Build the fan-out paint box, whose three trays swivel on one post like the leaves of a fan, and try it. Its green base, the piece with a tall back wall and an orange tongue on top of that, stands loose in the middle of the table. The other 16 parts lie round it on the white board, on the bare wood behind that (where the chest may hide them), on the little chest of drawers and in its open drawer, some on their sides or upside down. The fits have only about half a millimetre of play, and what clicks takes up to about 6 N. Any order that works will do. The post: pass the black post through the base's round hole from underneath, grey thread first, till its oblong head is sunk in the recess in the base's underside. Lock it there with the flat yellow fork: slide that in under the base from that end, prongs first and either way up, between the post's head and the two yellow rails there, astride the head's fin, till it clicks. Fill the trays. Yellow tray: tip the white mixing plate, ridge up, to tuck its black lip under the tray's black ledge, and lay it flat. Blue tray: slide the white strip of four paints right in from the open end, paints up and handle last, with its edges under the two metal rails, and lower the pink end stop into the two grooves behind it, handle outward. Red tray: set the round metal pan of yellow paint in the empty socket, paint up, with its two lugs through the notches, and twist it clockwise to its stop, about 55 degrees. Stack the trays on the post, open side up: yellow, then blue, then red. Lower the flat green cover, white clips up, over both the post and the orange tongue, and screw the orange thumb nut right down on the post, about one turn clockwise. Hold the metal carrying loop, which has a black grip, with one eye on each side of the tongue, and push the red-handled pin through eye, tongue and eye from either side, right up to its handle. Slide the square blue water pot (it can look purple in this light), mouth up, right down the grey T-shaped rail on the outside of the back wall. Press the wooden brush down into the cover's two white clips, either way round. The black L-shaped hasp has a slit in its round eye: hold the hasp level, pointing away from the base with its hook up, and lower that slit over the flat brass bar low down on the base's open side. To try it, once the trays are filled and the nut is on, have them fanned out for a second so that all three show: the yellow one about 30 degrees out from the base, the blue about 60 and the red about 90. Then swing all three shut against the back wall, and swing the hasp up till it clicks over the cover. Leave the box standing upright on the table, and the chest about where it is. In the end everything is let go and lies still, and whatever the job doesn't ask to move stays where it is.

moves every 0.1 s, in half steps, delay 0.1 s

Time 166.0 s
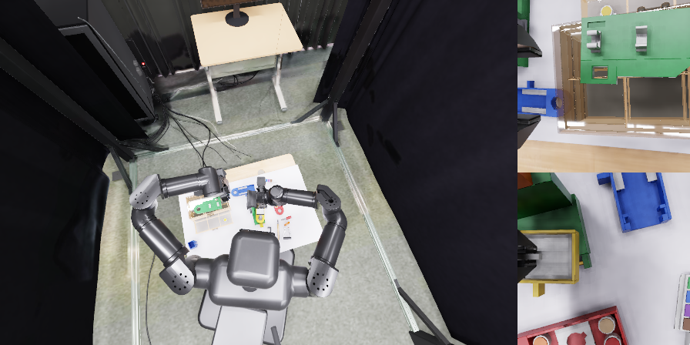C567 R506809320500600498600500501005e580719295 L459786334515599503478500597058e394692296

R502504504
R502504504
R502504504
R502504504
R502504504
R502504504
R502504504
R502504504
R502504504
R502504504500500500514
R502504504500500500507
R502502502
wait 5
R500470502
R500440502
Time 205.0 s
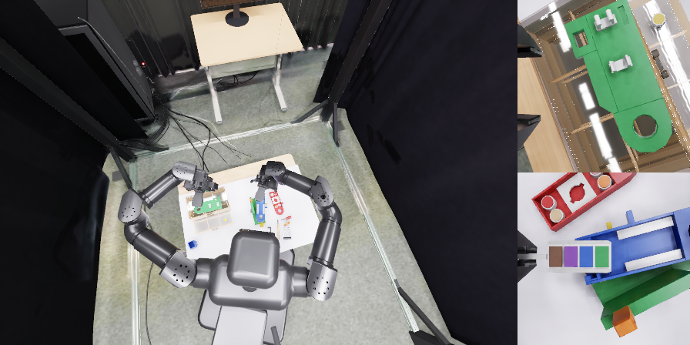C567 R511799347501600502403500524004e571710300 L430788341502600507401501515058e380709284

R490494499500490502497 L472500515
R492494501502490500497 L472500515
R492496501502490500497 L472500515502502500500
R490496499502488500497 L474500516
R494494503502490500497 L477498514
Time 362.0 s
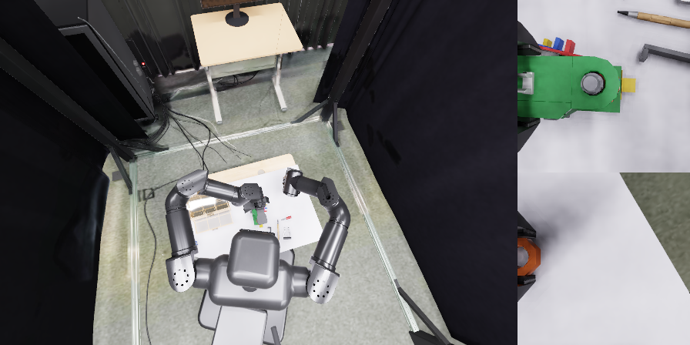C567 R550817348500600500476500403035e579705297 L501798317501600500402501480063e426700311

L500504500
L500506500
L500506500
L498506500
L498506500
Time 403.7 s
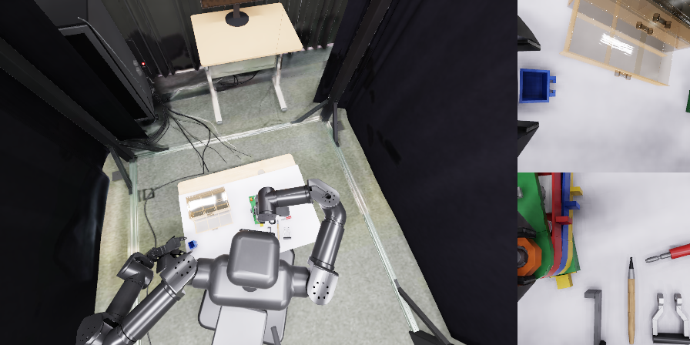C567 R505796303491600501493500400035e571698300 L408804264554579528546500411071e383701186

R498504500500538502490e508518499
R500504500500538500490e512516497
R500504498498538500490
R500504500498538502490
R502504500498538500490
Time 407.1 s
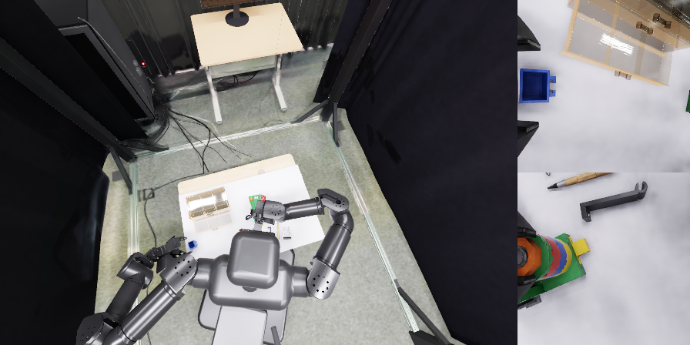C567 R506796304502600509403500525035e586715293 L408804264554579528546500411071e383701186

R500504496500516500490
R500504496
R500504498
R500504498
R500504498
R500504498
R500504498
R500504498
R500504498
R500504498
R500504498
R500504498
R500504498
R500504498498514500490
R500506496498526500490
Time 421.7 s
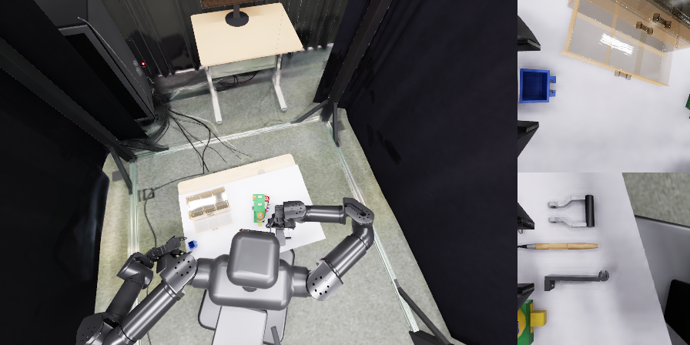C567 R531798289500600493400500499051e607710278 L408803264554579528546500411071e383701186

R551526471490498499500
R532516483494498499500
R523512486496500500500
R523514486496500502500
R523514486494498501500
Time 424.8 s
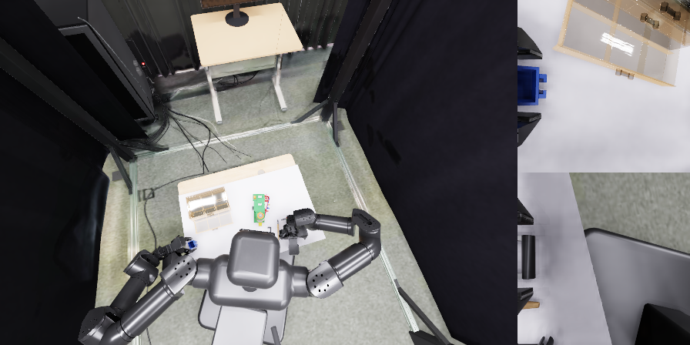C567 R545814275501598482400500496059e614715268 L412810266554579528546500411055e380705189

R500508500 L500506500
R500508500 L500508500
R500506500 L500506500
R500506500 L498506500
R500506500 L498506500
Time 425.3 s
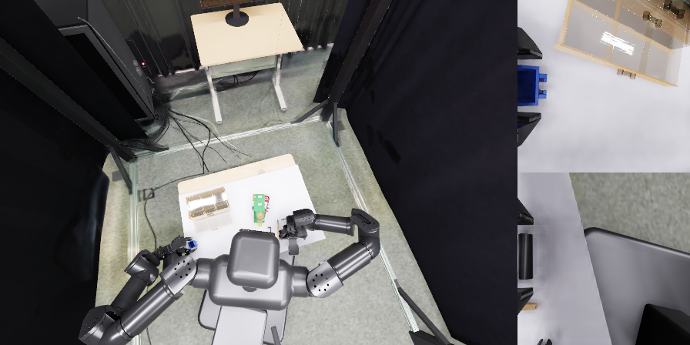C567 R545816275501598482400500496059e614716268 L412812266554579528546500411055e379706189

R500506500 L500506500
R500506500 L502504500
R500506500 L500504500
R500506500 L500504500
R500506502 L500506500
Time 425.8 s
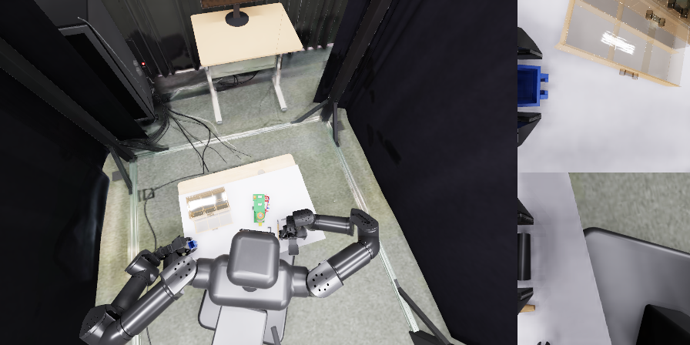C567 R545817275501598482400500496059e613717269 L412813266554580528546500411055e379707190

R500506502 L500506500
R500506500 L500504500
hold
hold
hold
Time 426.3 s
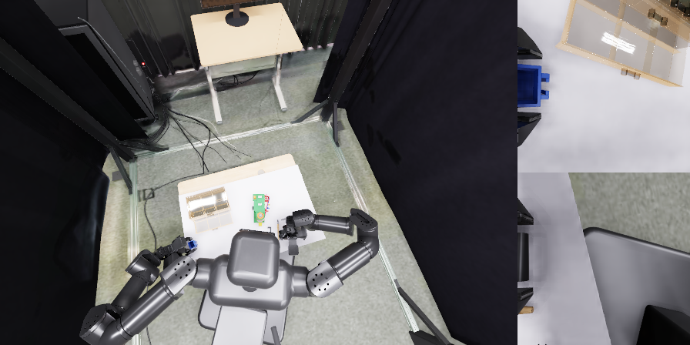C567 R545818275501598482400500496059e613717269 L412813266554580528546500411054e379707190

hold
R500500502500500498460 L500500500500500500460
R500500502500498498460 L500500500500500500460
R500500500500498500460 L500500500500500500460
R502502500500500500460 L500500500500500500462
R502500500500500500460 L500500500500500500462
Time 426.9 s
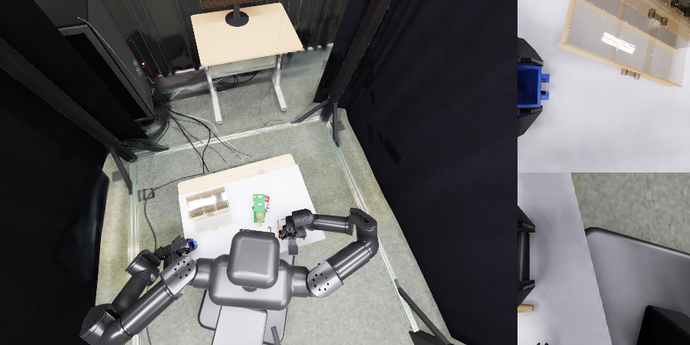C567 R545818275501598482400500496045e613717269 L412813266554580528546500411039e379707190

R502500500500500500460 L500500500500500500462
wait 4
R496470500500504500490
R490440501500506500490
R459446508504516500490
R434466514506526501490
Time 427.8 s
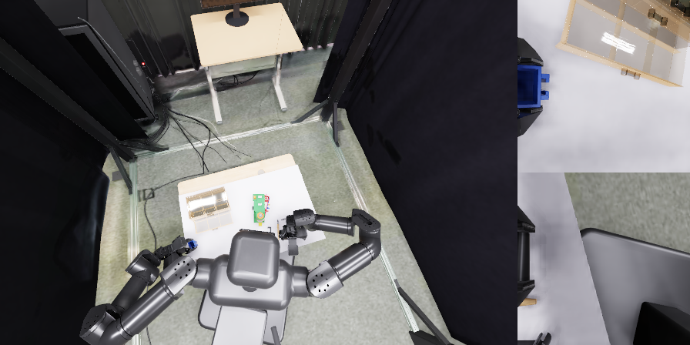C567 R543810276501598483400501503045e613716269 L412813266554580528546500411039e379707190

R443482505502520502490
R444484501500520502490
R435484504500526500490
R444486501502518502490
R444486501502520502490
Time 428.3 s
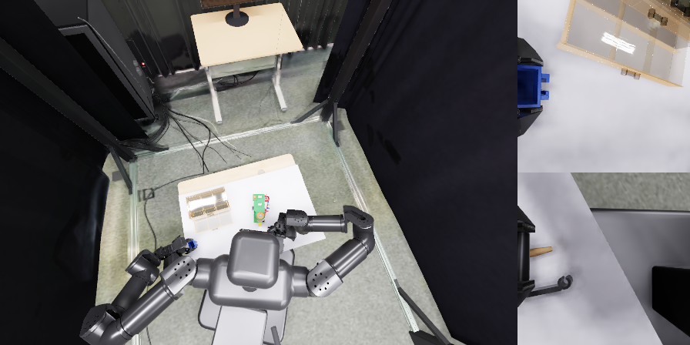C567 R528807278497599485403500524045e608719275 L412813266554580528546500411039e379707190

R434482502500528502490
R444484499500518502490
R444484499500518502490
R434484502498528502490
R444486501498520502490
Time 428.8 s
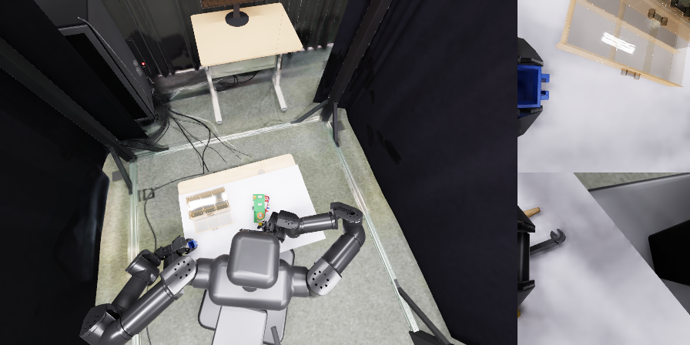C567 R514803279493599486411500546045e599724282 L412813266554580528546500411039e379707190

R444484499500518502490
R434482502500526502490
R442484498498520504490
R442486498498520504490
R433486504498528502490e429526527
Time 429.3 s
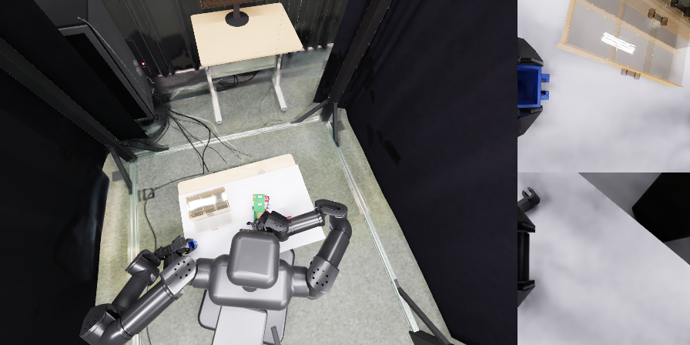C567 R502801280490599488422500563045e587731288 L412813266554580528546500411039e379707190

R444486499498520502490e442518522
R454514502500514502490
R456542502498518502490
R456548498498518502490
R474546495498510502490
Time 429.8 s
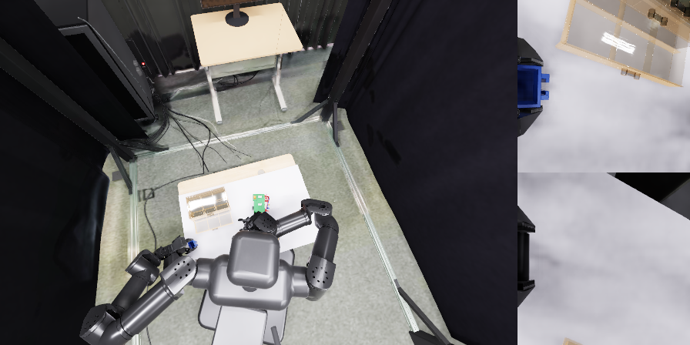C567 R489806281487599489434499576045e575738290 L412813266554580528546500411039e379707190

R490540495
R498536496
R498528496
R498522498
R498516498
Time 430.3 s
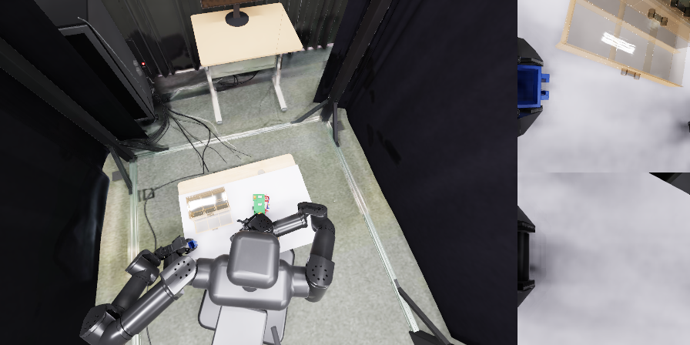C567 R488814281486598489435500576045e573743288 L412813266554580528546500411039e379707190

R498510498
R498510498
R498512498
R498514498
R498512498
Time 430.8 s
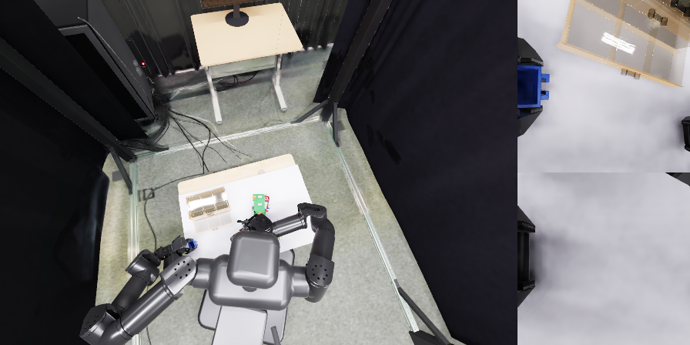C567 R488817281486598489435500576045e573744288 L412813266554580528546500411039e379707190

R498506498
hold
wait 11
Re490478517
Re483454532
Re478442538
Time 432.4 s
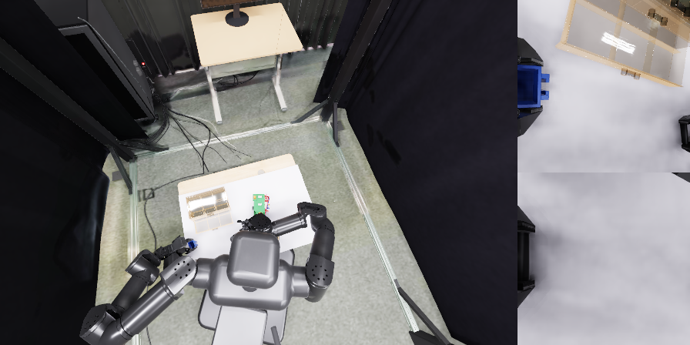C567 R487818281485598489436499577045e571741290 L412813266554580528546500411039e379707190

R504502500e476440536
R506502501e475438534
R506502501e471436531
R506502503e469436527
R506502503e466436523
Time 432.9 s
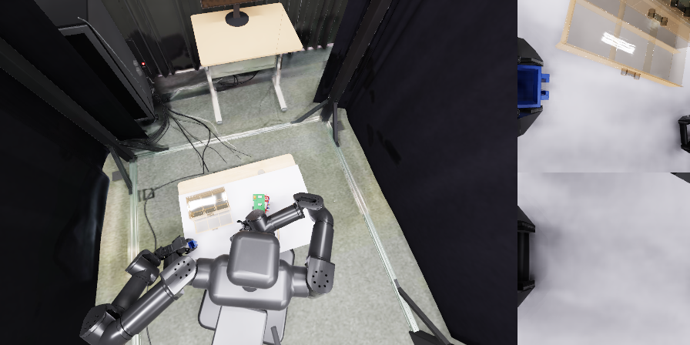C567 R487818281485598488436499577045e565726298 L412813266554580528546500411039e379707190

R506502503e464436521
R506502503e462438516
R506502503
R506502503
R506502501
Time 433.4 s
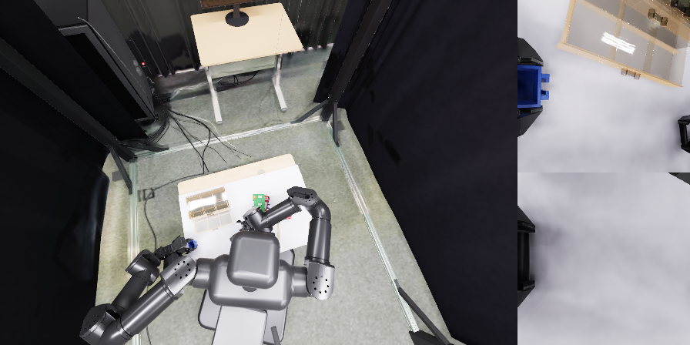C567 R487818281485598488435499576045e559714301 L412813266554580528546500411039e379707190

R504502500
R504502500
R504502500
R504502500
R504502500
R504502500
R504502500
R504502500
R504502500
R504502500
R504502500500500498514
R504502500500500498512
R504502500500502498510
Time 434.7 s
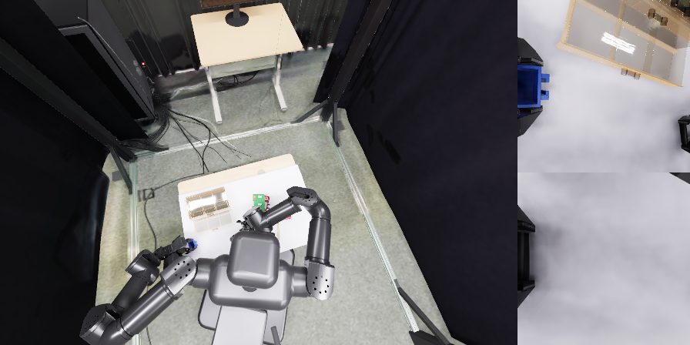C567 R488818281486598489435499576053e559714302 L412813266554580528546500411039e379707190

hold
R496498498
R496498498
R496498496
R496498496
R496498498
R496486498
R498474498
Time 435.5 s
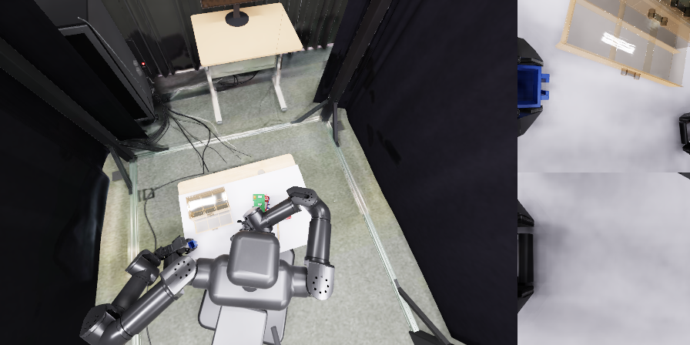C567 R488818281487598489436500577056e560714301 L412813266554580528546500411039e379707190

R498466500
R498464502e520498498
R496464502e522504496
R494468497
R496468498500494504500
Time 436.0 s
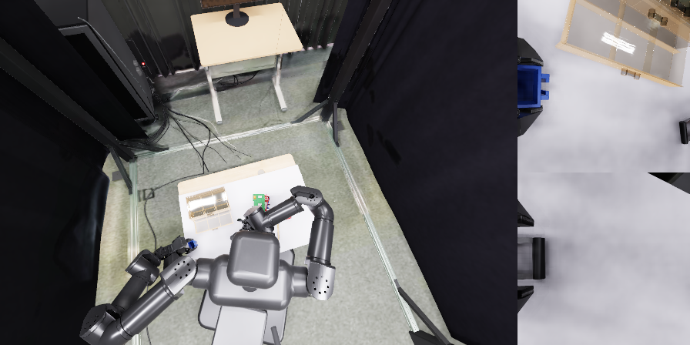C567 R489810281487598489436500577056e563712301 L412813266554580528546500411039e379707190

R502468502500488502500
R503466508502486502500
R507468509502486502500e520478498
R505474507502490502500e520490496
R507478507504482504500
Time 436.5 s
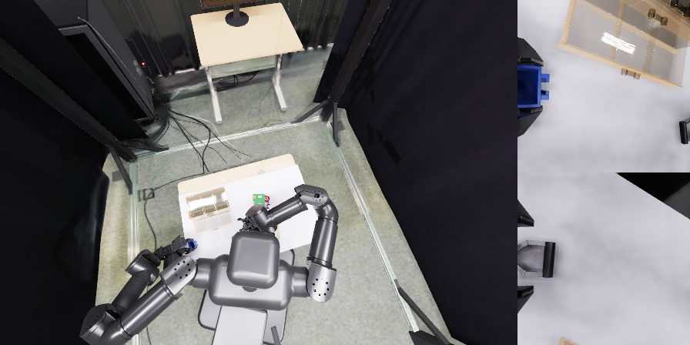C567 R491804283487598488429499570056e566706301 L412813266554580528546500411039e379707190

R511478509504470504500
R517484512504478502500
R513490511504486500500 L502490502
R510490505502486500500 L506478505
R508490505502486502500e518498496 L506470505
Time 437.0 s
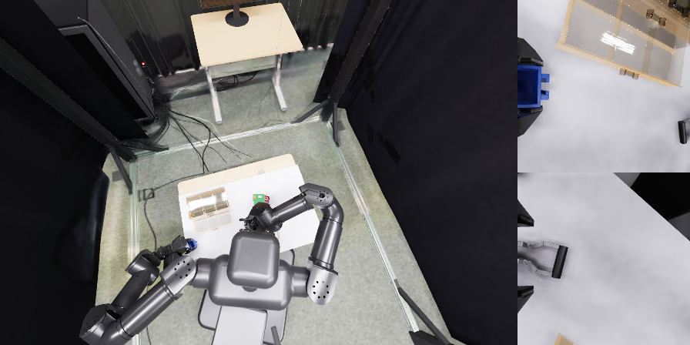C567 R493800285486598488417495556056e570700300 L412812267554579528546500411039e379706190

R509490507502486502500e523500494 L506470503500502500490
R506492503500486502500 L506470503
R504492502500490502500 L504478504
R505492507502492500500 L511486509500502500490
R506492505502490500500 L519492512500504500490
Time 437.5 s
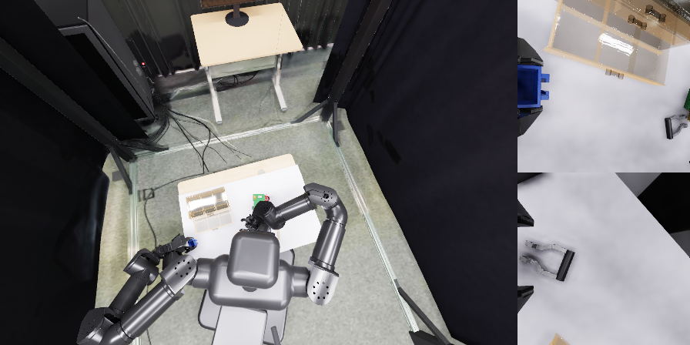C567 R495799286486598488412494547056e573698299 L414806268554580528545500411039e380704189

R504492504502490502500 L525492514
R505492507502490502500e515502495 L525492516500504500490
R505492507500490500500e515504495 L526492519500506500490
R502494502500492502500 L526492519
R502492502502490502500 L524492518502504500490
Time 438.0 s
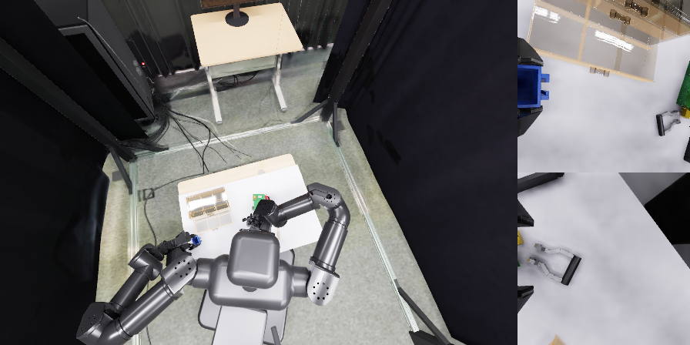C567 R496797287487598487408493539056e576697298 L420804271555580525542500409039e378705192

R504492502502490502500 L523492516
R504492504502490502500 L523492516500504502490
R505492507500490500500 L525492516
R505492507500490500500 L526490519500506500490
R505492509502492502500 L527492517
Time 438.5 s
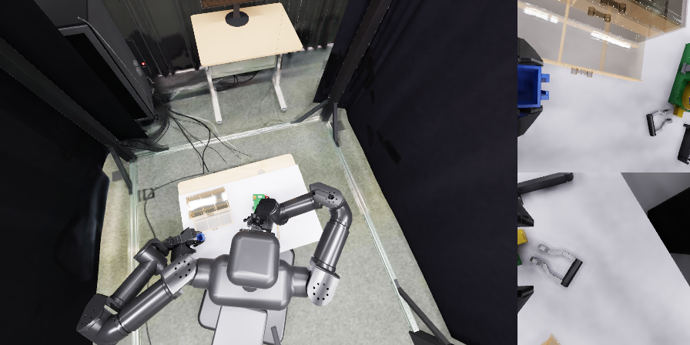C567 R497796288487598487405491530056e577695297 L426803275555580523539500408039e375707196

R506492505502492502500 L525492516502504500490
R506492505502490500500 L525492516502504500490
R505492507502490500500 L527492517500504500490
R503492506502490502500 L525492514500504500490
R505492507502490502500 L525492514500504500490
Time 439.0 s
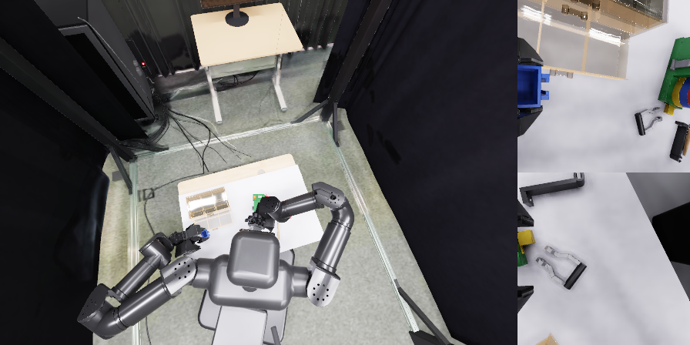C567 R499795289486598487403490522056e578694297 L432801279556580521535500406039e372709202

R505492507502490500500 L525494516500504500490e483504534
R505492507502492500500 L524492518500506500490e482504536
R503492506502490502500 L523492516
R505492507502490502500 L525492516502504500490
R505492507502490500500 L525492516502506500490
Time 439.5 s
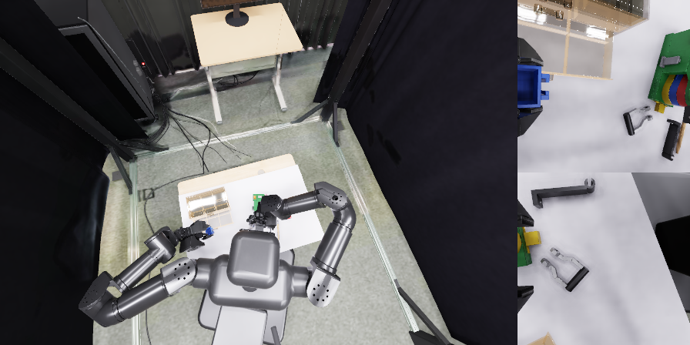C567 R500793291486598487402488513056e580692296 L438799283556580519532501405039e368712210

R505492507502490500500 L525494514
R503492506502492500500 L525494514500504500490
R505492507502492502500 L525492512
R505492507502490502500 L525492514500504500490
R505492509500490502500 L525494514
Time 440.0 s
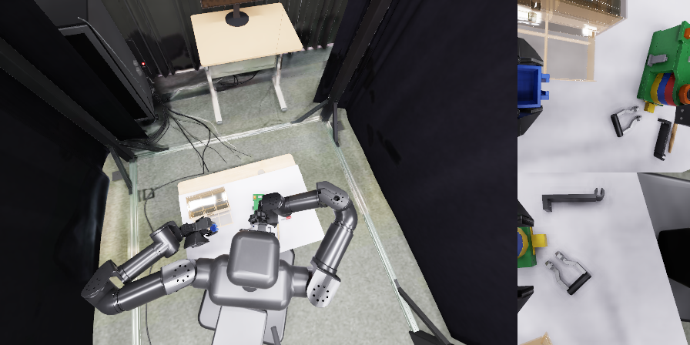C567 R502792292487598487401487505056e581691295 L445798287557580517528500404039e366714219

R503492508502490500500 L525494516500504500490
R505492509502490500500 L525494514500506500490
R503492506502490502500 L523492516
R505492509502490502500 L523494516500504500490
R503492506502492502500 L523494514e495494550
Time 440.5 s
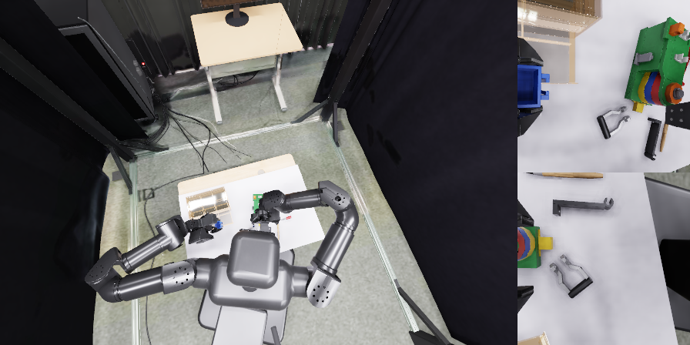C567 R503791293487598486401486496056e581690295 L451796291558580515525500403039e364715230

R503492506502492502500 L521496514500504500490
R503492506502490502500 L521496516500506502490
R503494508502490500500 L520494518
R503494508502490500500 L522492518500504500490
R503494508502490502500 L520494518
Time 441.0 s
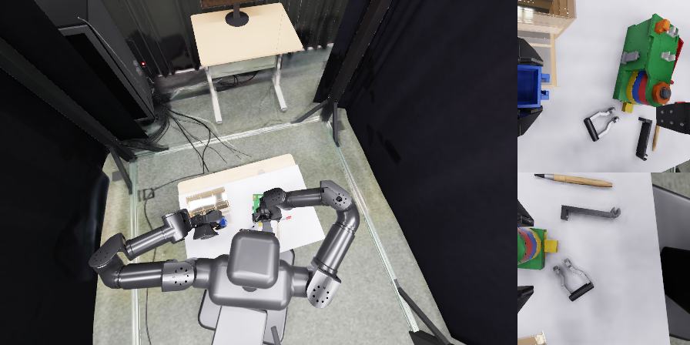C567 R505790295487598486402486488056e582689294 L457795294558580512521500402039e364713243

R503492508502490502500 L520494518502504500490
R505492509502490502500 L522492518
R503492506502490502500 L523492516500504500490
R503494508502492502500 L520494518500506500490
R503496508502490502500 L520496520
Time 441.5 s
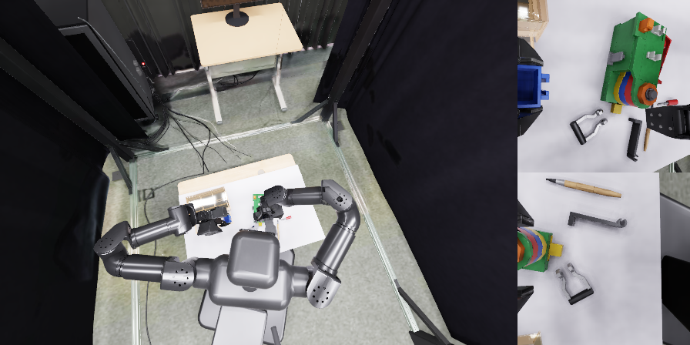C567 R506789296487598486403484480056e582688294 L463793298559580510517499401039e365711254

R503498508502490502500 L522494520502504500490
R503498508500490502500 L524494518
R503498508500490500500 L524494518500504500490
R503498508502490500500 L525494516
R503498506502490502500 L524492520502504500490
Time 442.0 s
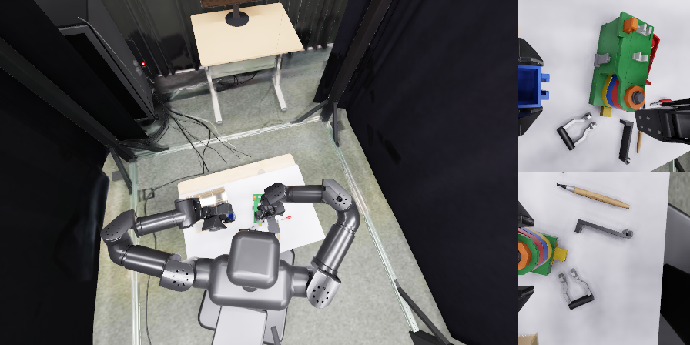C567 R508789299488598486406484471056e581688294 L469792302559580508514499401039e369709265

R503498506502490502500 L522492518
R501498508502492502500 L522498518500504498490
R501498508502490502500 L523502516
R501498508502490502500 L523506516500504500490
R501498508500490502500 L523506516
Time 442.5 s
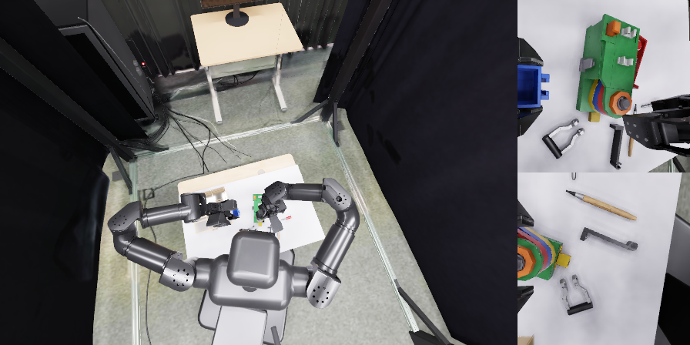C567 R510789301488598486408483463056e581688294 L475792306560580506510500401039e373708274

R501498508500490502500 L522506518500504500490
R501498508502490502500 L525506516
R499498506502490502500 L525504516500504498490
R499498506500490502500 L523504516
R498498504500494502500 L511504511
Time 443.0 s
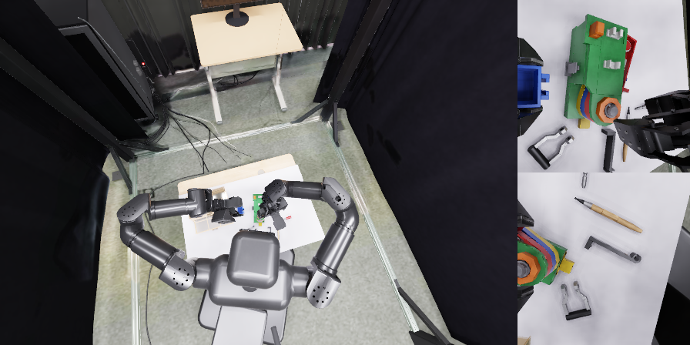C567 R511789303488598485412483456056e580688295 L481794310560580504507500400039e378707282

R498498504500494502500 L511504509500502500490
R500498504500492502500 L515504510
R499500506502494502500 L517502512500504500490
R498500504502494502500 L515502511
R498498502500494502500 L513502511
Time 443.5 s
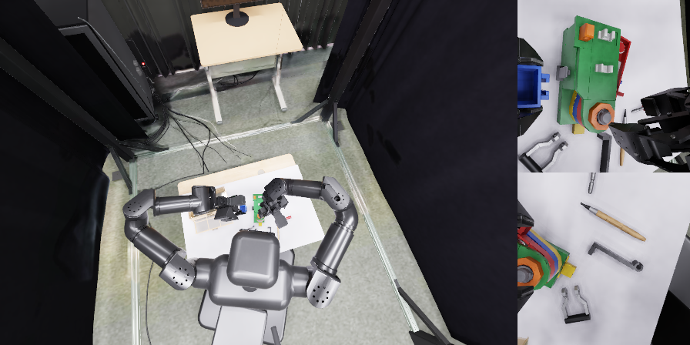C567 R512789304488598485414482451056e580688295 L484795313560580503504500400039e382708286

R498498504500494502500 L513504507500502498490
R498498504 L511502507
R498498502500496502500 L509502507
R498498502500494502500 L509502507
R498498502 L510502505500502500490
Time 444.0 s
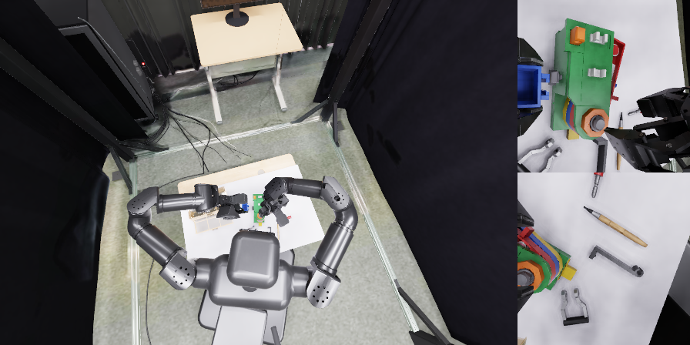C567 R513789305488598485417482448056e580689295 L487795314561580502503500400039e384708289

R496498502 L508502505
R496498502500496502500 L508500505
R496498502 L508500505
R496498500502496502500 L508500505
R496500500 L506500505500502500490
